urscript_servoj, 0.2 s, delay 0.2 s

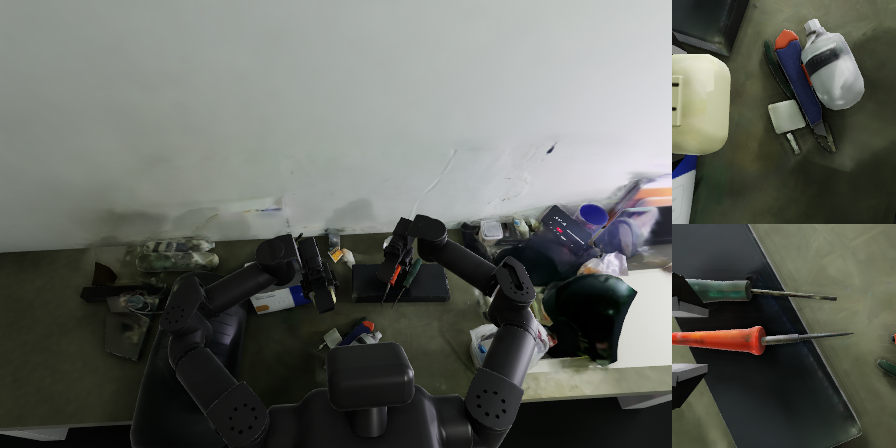R joints -80 -37 85 -80 16 -14 82, 521 -160 129, 6 -4 -100, 53 85 0, 37. L joints -81 43 -78 -108 -5 -12 -92, 399 90 213, -1 -9 -100, -25 97 -8, 64. Camera -102 43 1290, 57 -1 -82, -5 -100 -2
servoj([-1.3903, -0.6458, 1.4816, -1.4021, 0.2811, -0.2405, 1.4390]) # right
rq_move(167) # right
servoj([-1.4105, 0.7567, -1.3700, -1.8930, -0.0923, -0.2107, -1.6066]) # left
rq_move(102) # left

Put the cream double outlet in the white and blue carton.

rq_move(166) # right
servoj([-1.5632, 0.7047, -1.4393, -1.4040, 0.0497, -0.6663, -1.6922]) # left
rq_move(201) # left
